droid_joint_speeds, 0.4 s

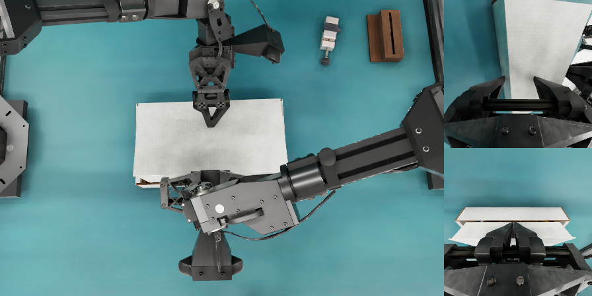R joints 15 35 -17 -15 76 -71, -81 22 75, 26 0 -96, -1 100 0, 0. L joints 21 33 -5 -32 77 31, 59 20 60, -54 -1 -84, -84 -2 54, 63. Camera -166 4 766, 21 0 -98, -2 -100 0

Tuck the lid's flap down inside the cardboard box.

[0.00, 0.00, 0.01, 0.00, -0.01, 0.00, 1.00, 0.00, 0.00, 0.01, 0.00, 0.00, 0.00, 0.00]
